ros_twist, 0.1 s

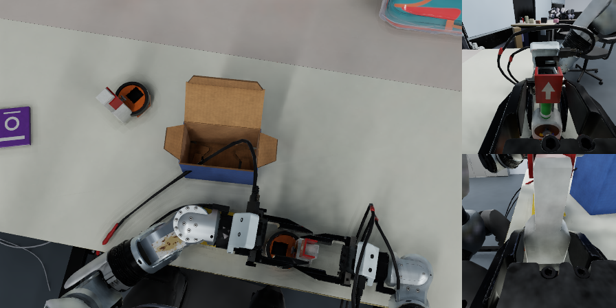R 198 -126 40, -8 98 -17, 100 8 -2, 42. L 199 -112 116, 11 -99 -2, -99 -11 -2, 38. Camera 115 -26 899, 24 7 -97, 28 -96 0

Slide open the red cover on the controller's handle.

right_twist: {linear: {x: 0.000, y: 0.000, z: 0.000}, angular: {x: 0.00, y: 0.00, z: 0.00}}
right_gripper: {position: 0.028}
left_twist: {linear: {x: 0.000, y: -0.002, z: 0.005}, angular: {x: -0.01, y: -0.03, z: 0.01}}
left_gripper: {position: 0.038}
